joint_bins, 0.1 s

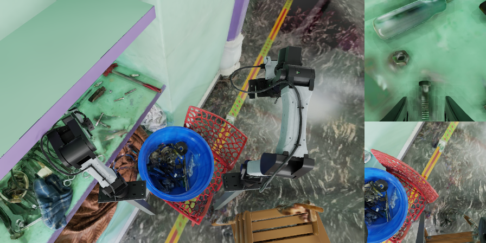R joints -14 76 98 -84 -7 -11, 269 -326 306, 48 0 -88, -2 -100 -2, 98. L joints 34 100 37 22 5 4, 350 501 25, 67 35 -65, 47 -88 1, 34. Camera -194 15 946, 49 -3 -87, -8 -100 -1

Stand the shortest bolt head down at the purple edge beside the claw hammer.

128 128 128 128 128 128 255 127 132 129 131 127 128 87
